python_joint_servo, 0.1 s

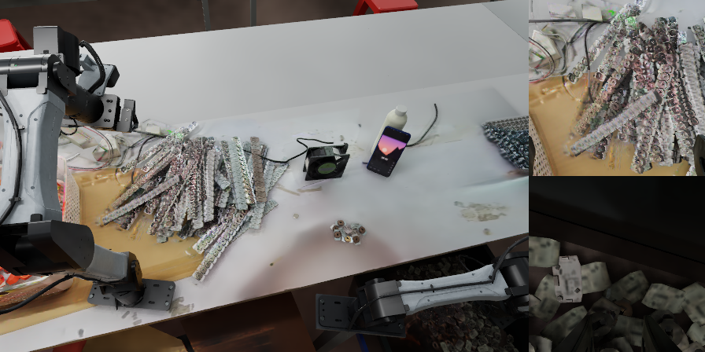R joints -80 161 93 -7 -7 -24, 107 -746 -222, 17 -23 -96, -82 -58 -1, 32. L joints 12 77 99 -83 6 11, 280 321 323, 49 0 -87, 0 -100 0, 98. Camera -192 -39 842, 57 3 -82, 8 -100 3
right.servo_j([-1.388, 2.804, 1.615, -0.118, -0.128, -0.419])
right.gripper.move(0.032)
left.servo_j([0.217, 1.351, 1.735, -1.451, 0.107, 0.189])
left.gripper.move(0.098)

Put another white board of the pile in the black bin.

right.servo_j([-1.389, 2.794, 1.610, -0.127, -0.126, -0.422])
